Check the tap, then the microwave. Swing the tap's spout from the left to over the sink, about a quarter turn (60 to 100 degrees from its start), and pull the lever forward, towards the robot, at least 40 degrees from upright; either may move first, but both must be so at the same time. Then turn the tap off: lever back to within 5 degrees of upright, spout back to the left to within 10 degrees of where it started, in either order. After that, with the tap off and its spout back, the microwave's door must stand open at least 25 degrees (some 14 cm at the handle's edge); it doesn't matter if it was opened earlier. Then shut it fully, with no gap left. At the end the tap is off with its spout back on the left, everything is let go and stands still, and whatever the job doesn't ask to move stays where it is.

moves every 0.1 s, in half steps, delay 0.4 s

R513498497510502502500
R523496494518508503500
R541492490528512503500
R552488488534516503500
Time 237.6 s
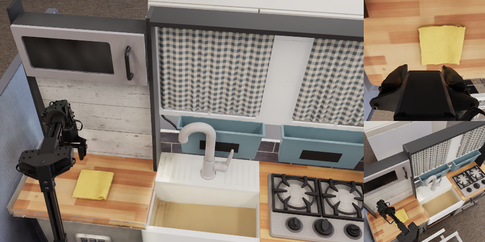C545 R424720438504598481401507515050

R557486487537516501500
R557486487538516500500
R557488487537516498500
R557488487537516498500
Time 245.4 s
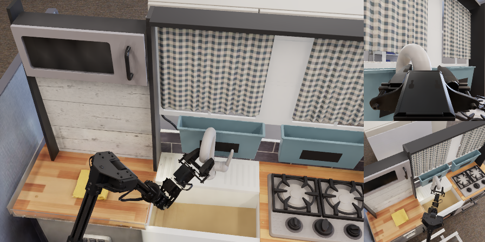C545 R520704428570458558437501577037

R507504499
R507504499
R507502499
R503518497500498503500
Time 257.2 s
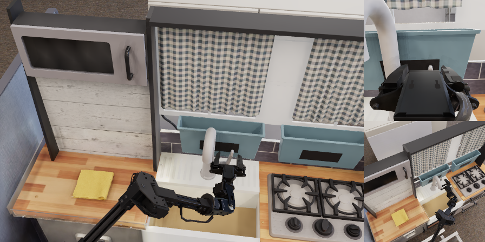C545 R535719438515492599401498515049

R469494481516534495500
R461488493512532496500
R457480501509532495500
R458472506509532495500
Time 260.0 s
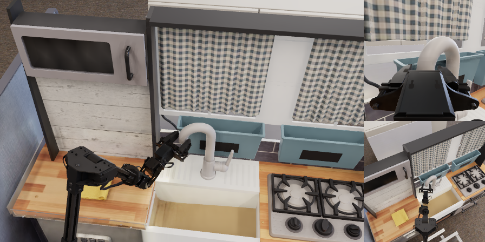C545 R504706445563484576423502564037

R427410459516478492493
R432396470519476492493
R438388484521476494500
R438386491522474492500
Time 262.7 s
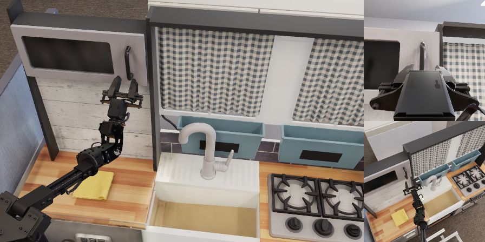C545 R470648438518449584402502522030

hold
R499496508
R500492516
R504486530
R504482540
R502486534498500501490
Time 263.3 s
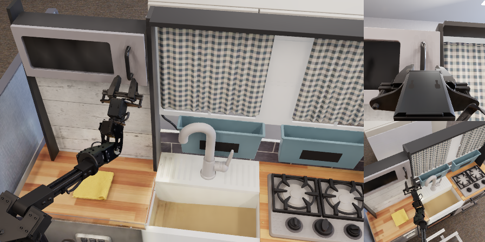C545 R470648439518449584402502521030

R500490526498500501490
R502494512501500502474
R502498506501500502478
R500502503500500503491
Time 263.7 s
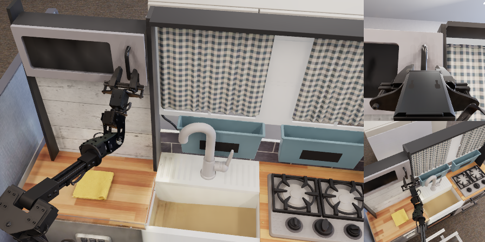C545 R470646443517449585402502520030

R500500503500500500491
R500500503499500498491
R498500491499504498491
R496500480
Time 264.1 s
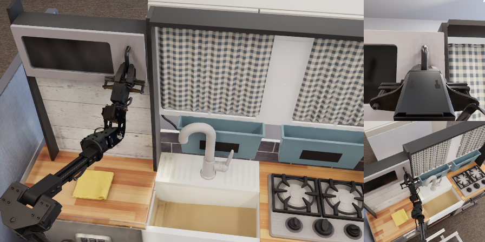C545 R470644446517450585402500519010

R492502462500510500491
R486498445502514499491
R477498431502514499491
R472498425499514498491
R476498439500512500491
R472498440502512499491
R464498434502514499491
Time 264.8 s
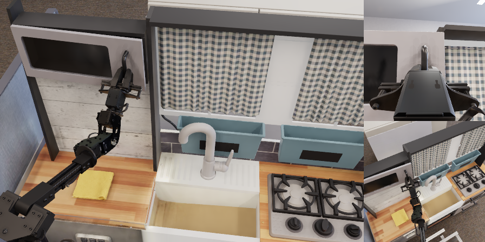C545 R469644440522450584403500526010

R465498438502510499491
R467496450502506499491
R470498457502508499491
R470498460502506499491
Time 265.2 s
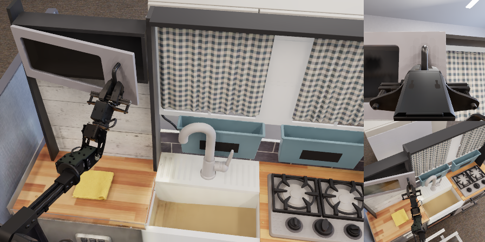C545 R465644429531450581406500535010

R473498467502504499491
R478498474
R485498481
R486500483502500499491
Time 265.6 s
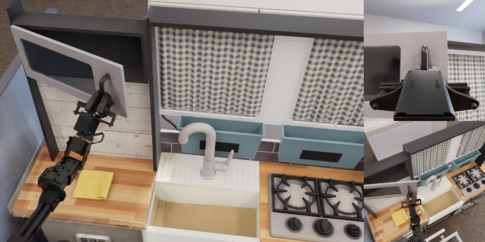C545 R460644421536450579409500542010

R486500483502502499491
R483500483502502499491
R485502484
R483500483502500499491
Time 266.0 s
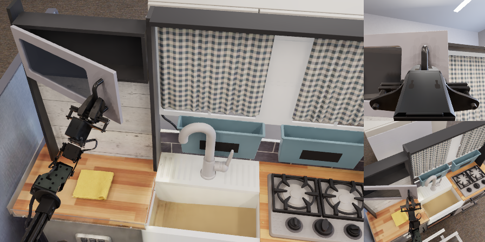C545 R457644416539451578410500545010

R487500487
R489502493
R495502494
R495500494
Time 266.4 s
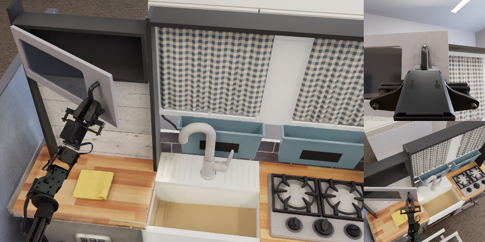C545 R455644414541451577412500547010

R496502495
R496500495
R496502495
R496502495
R496502495
R496502495
R496500495
R496500495
R496502495
R496502495
R496502495
R495502497
R496502495
R496500495
R496502495
R496502495
R496500495
R496502495
R496502495
R496502495
R496502495
R496500495
R508502509500496500491
R519502523500492500491
R537500539500492497491
R549504553499492498491
R545504549496496498491
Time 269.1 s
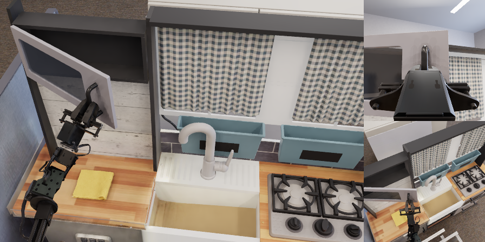C545 R454644413541450577412500547010

R540504552496494498491
R539504561497490500491
R534506555496494498491
R531506557496492498491
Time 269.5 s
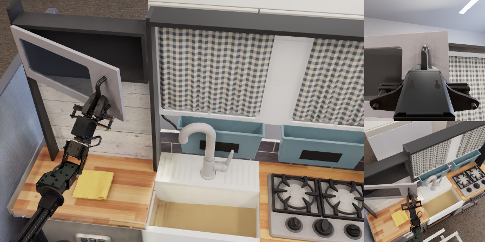C545 R459644420533448579408500538010

R530504566497488500491
R525506549497494500491
R519506542499496498491
R516504549499492498491
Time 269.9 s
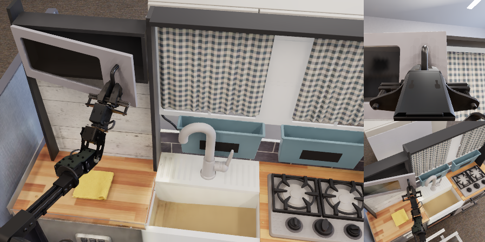C545 R465644430527450582405500531010

R516502551499490498491
R514504543497492500491
R510504531
R508502522499498498491
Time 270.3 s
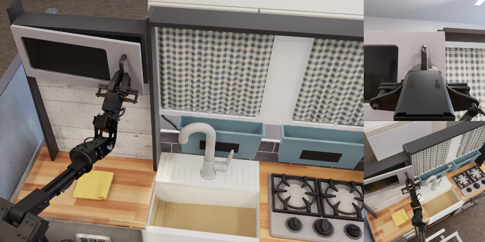C545 R468644438523450584403500526010

R506502511500498500521
R505500509502500499521
R505504509499500498516
hold
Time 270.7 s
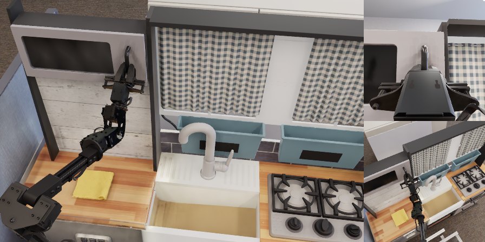C545 R471644446517450585402500520010

R502496499
hold
hold
R501498486
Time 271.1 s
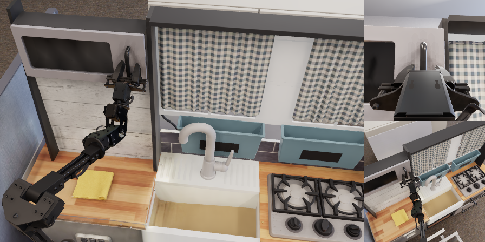C545 R471645448517451586402500519029

R498496473502502499500
R494500458500502500520
R495498450502504499520
R499498452502504499512
R498498460
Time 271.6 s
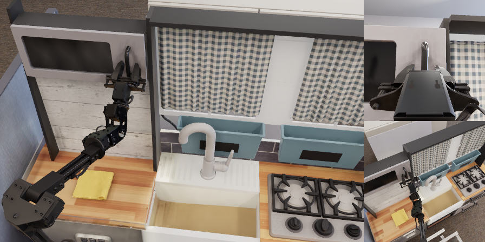C545 R471645448516451586402501518029

R499500467
R501500473
R502502477
R501500476
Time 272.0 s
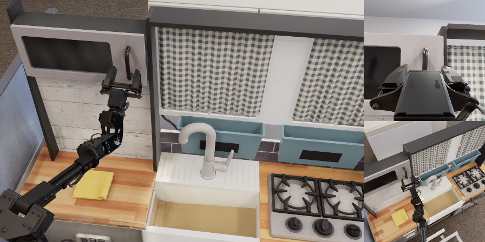C545 R469644442516451586402501519049

R501500476
R499502477
R503502482
R503502487
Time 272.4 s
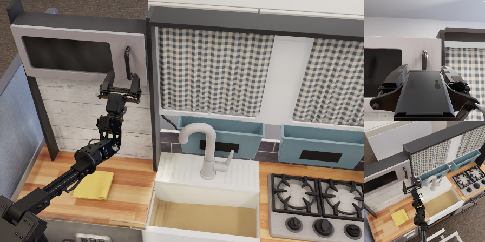C545 R469644437516451585402501519049

R502502493
R502504493
R502502493
R501502494
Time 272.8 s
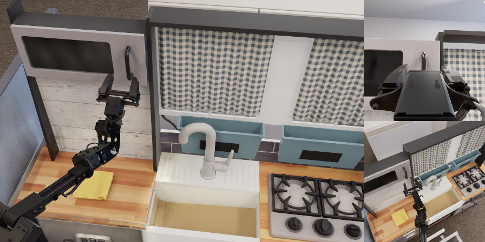C545 R469644435516450585402501519049

R502504493
R502504493
R501502494
R501502494
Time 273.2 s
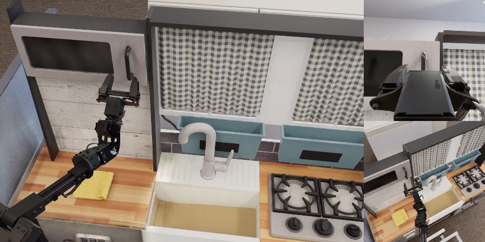C545 R469644434516450585402501519049

R501502494
R502502493
R502502493
R501504494
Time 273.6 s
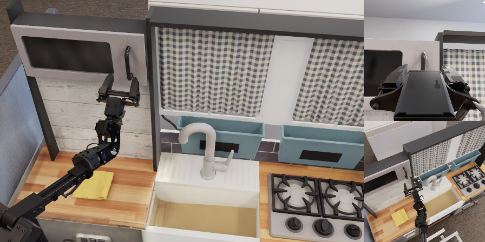C545 R469644434516450585402501519049

R501502494
R502502493
R501504494
R501502494
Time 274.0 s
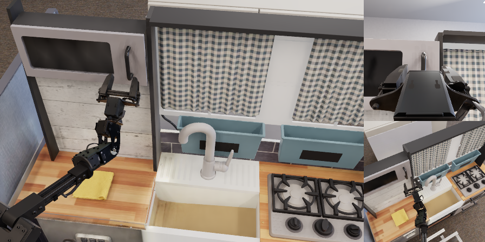C545 R469644434516450585402501519049

R503502495
R502502493
R501504494
R502504496
R502502493
R503502495
R501502494
R501502494
R503502495
R502504493
R501504494
R501502494
R503504495
R503504495
R501504494
R501502494
R501502494
R502502493
done
